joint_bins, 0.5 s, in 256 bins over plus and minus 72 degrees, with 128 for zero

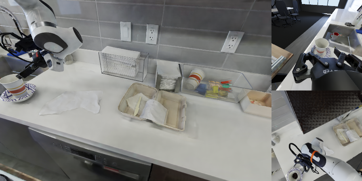R joints 0 9 15 -131 62 109 41, 398 314 323, -36 79 -50, 91 41 0, 88. Camera 26 -362 667, 75 21 -62, 29 -96 3

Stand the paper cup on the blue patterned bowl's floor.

128 129 128 128 128 128 128 254
